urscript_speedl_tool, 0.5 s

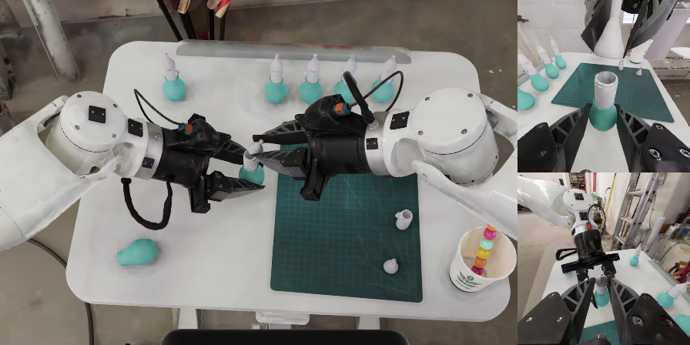R -17 700 432, -85 46 26, 28 -2 96, 20. L -30 790 437, 83 56 7, 8 0 -100, 38. Camera 855, -2 87 49, 100 2 0

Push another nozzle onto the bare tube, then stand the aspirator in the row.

speedl(in_tool([-0.011, -0.004, 0.020, 0.00, 0.00, 0.00]), a=5) # right
rq_move(255) # right
speedl(in_tool([0.000, 0.000, 0.000, 0.00, 0.00, 0.00]), a=5) # left
rq_move(255) # left
